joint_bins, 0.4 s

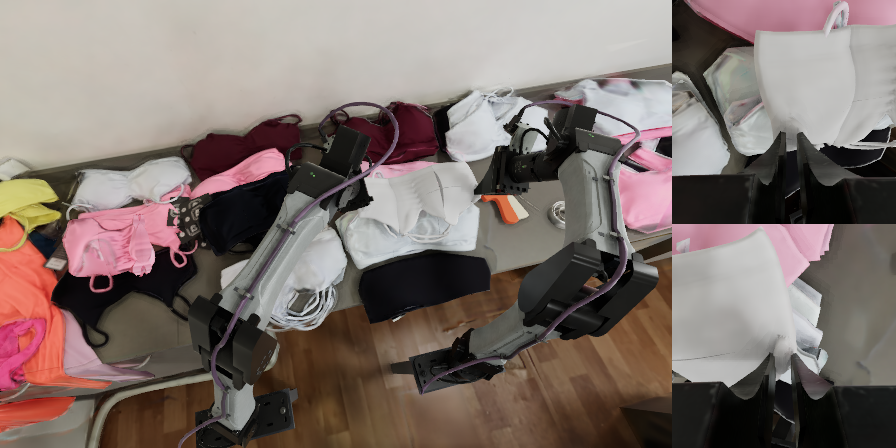R joints -33 102 95 -64 -30 -15, 350 -389 178, 51 26 -82, -12 -92 -36, 12. L joints -40 118 117 -52 1 -39, 378 -101 190, 45 -39 -80, -11 -91 39, 8. Camera 51 31 802, 42 -10 -90, -22 -97 0

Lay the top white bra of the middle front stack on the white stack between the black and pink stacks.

127 130 115 141 129 127 0 128 128 112 142 129 129 0
